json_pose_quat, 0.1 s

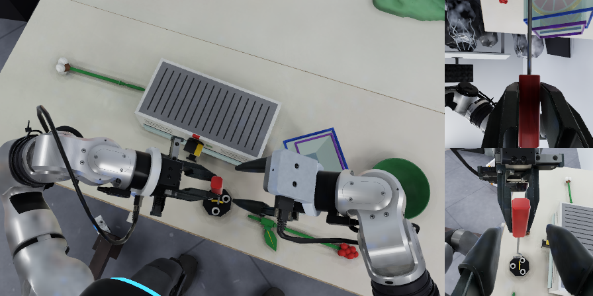R 234 -7 282, -26 87 -43, 96 29 1, 39. L 221 28 240, 27 -83 -49, 95 31 1, 17. Camera 135 -28 827, 24 11 -96, 44 -90 0
{"right": {"position": [0.234, -0.007, 0.282], "rotation": [0.426, -0.503, -0.680, -0.321], "gripper": 0.039}, "left": {"position": [0.221, 0.028, 0.240], "rotation": [0.409, 0.512, 0.697, -0.293], "gripper": 0.017}}

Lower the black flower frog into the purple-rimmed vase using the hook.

{"right": {"position": [0.229, 0.005, 0.276], "rotation": [0.429, -0.502, -0.680, -0.319], "gripper": 0.040}, "left": {"rotation": [0.409, 0.511, 0.697, -0.293], "gripper": 0.003}}
